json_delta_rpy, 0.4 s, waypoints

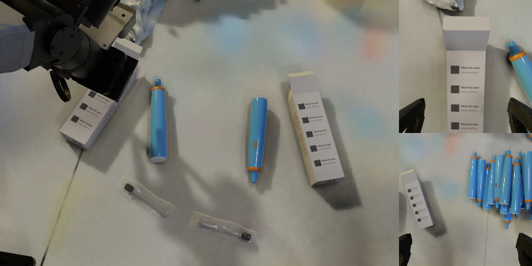R 273 -354 312, 47 1 -88, 0 -100 -1, 90. L 327 173 88, 31 -10 -94, -31 -95 0, 74. Camera 8 11 724, 36 -1 -93, 15 -99 7

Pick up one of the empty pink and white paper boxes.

{"left": {"position": {"x": -4.9, "y": 1.0, "z": -73.4}, "rotation": {"roll": -0.3, "pitch": 0.2, "yaw": -0.9}, "grip": 0.82}}
